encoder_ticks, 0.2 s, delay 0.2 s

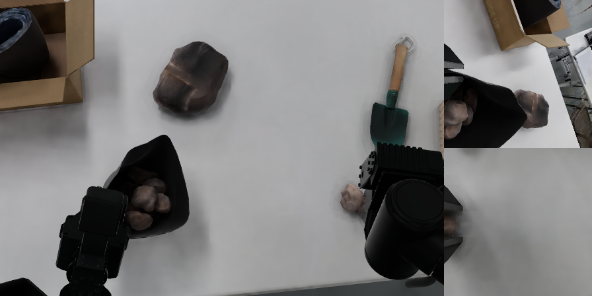R joints -43 -33 67 -86 -157 -57 -67, 445 -215 15, 0 0 -100, -98 18 0, 29. L joints 2 31 -15 -134 43 67 39, 435 198 153, 76 1 -65, -19 -95 -23, 9. Camera 217 37 1031, 31 -1 -95, -4 -100 0
1560,1669,2812,1069,257,1401,1282,29,2071,2396,1878,524,2542,2809,2487,9

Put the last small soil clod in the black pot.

1537,1623,2811,963,276,1371,1221,0,2071,2396,1878,524,2542,2809,2487,0
